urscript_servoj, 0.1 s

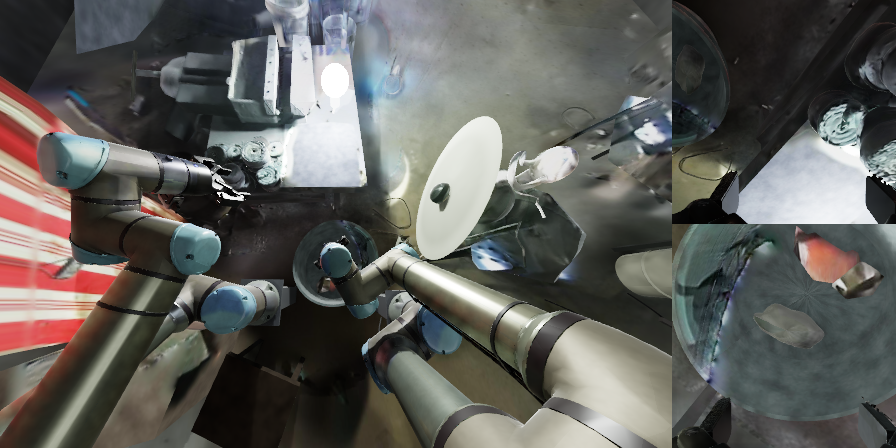R joints 124 -88 151 -167 -94 -9, 208 26 470, 23 9 -97, -71 69 -10, 87. L joints 77 -128 135 -124 -101 38, 344 304 721, 40 -24 -88, 72 68 15, 88. Camera 88 -5 1216, 30 2 -95, 7 -100 0
servoj([2.1613, -1.5428, 2.6428, -2.9215, -1.6462, -0.1580]) # right
rq_move(1) # right
servoj([1.3485, -2.2296, 2.3640, -2.1705, -1.7565, 0.6576]) # left
rq_move(0) # left

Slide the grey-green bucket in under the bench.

servoj([2.2454, -1.2093, 2.6091, -3.1729, -1.6485, -0.1792]) # right
servoj([1.3059, -2.2670, 2.2259, -2.0468, -1.6265, 0.2812]) # left
